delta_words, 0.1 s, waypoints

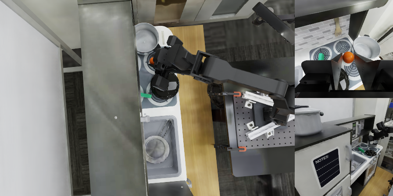R 21 805 184, -70 67 25, 34 0 94, 25. Camera 1002, 0 100 6, 100 0 0

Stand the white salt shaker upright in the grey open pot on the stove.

R left 11 up 1 away 86 cw 6 close 25
